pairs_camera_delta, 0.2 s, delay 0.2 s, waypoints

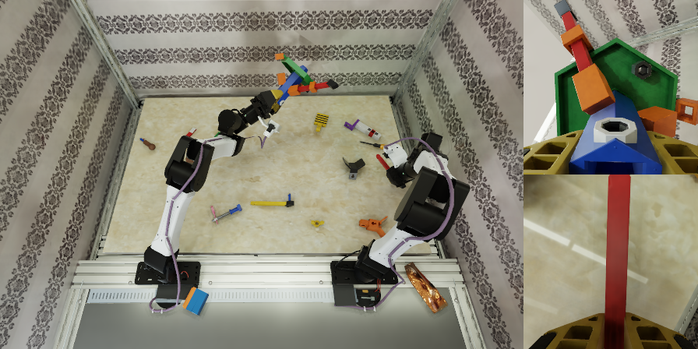R 470 6 1014, 4 16 99, 90 -44 3, 12. L 57 -255 927, 83 -50 -24, 26 -2 97, 38. Camera 966, -2 -49 -87

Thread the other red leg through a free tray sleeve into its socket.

R: position x=-37 y=-77 z=+0 rotation rx=+16.6 ry=+7.3 rz=-29.9 grip=-12 | L: position x=+7 y=+17 z=+48 rotation rx=-32.8 ry=+16.5 rz=+2.5 grip=-38
